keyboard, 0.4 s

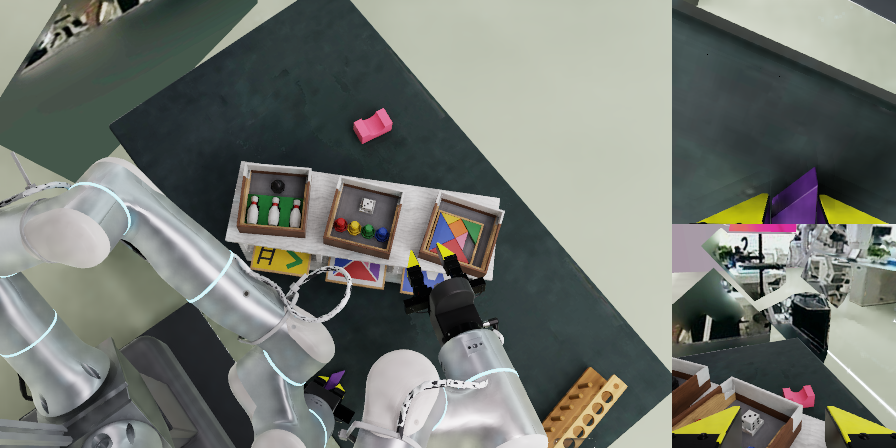R 156 1203 302, -27 34 90, 96 0 29, 40. L -9 1513 107, 21 91 35, -87 0 50, 19. Camera 1533, 0 96 29, 100 0 0

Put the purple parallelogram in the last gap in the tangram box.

L> x19
